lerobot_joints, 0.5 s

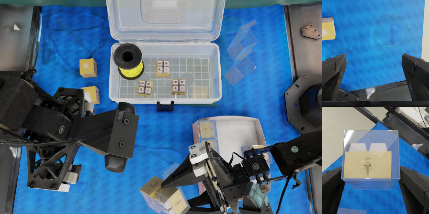R joints 30 -2 36 26 -20 -48, -217 -20 228, -33 90 -29, 79 43 43, 50. L joints -16 -8 7 -11 87 -11, -130 158 264, -20 -1 -98, -98 10 19, 55. Camera -138 10 678, 20 0 -98, 1 -100 0
{"right_j1.pos": 29.8, "right_j2.pos": -1.7, "right_j3.pos": 36.1, "right_j4.pos": 25.7, "right_j5.pos": -19.9, "right_j6.pos": -48.2, "right_grip.pos": 81, "left_j1.pos": -16.3, "left_j2.pos": -7.8, "left_j3.pos": 6.7, "left_j4.pos": -11.0, "left_j5.pos": 87.5, "left_j6.pos": -11.0, "left_grip.pos": 89}

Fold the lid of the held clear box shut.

{"right_j1.pos": 26.5, "right_j2.pos": -14.8, "right_j3.pos": 36.8, "right_j4.pos": 29.4, "right_j5.pos": 17.9, "right_j6.pos": -86.7, "right_grip.pos": 63, "left_j1.pos": 6.4, "left_j2.pos": -22.5, "left_j3.pos": 34.5, "left_j4.pos": -17.4, "left_j5.pos": 68.9, "left_j6.pos": 11.3, "left_grip.pos": 89}
